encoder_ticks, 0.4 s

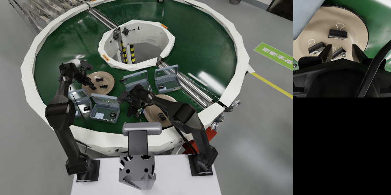R joints 49 124 -100 1 65 -9, 308 40 40, 7 11 -99, -83 56 0, 38. L joints 7 121 -108 -5 60 43, 513 349 95, 38 -3 -92, 52 83 19, 38. Camera -128 -18 877, 54 -2 -84, -6 -100 -2
2605,3454,906,2062,2788,1944,38,2123,3425,818,1993,2735,2534,38

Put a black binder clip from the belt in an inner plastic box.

2605,3453,898,2057,2786,1948,38,2123,3425,818,1993,2735,2534,38
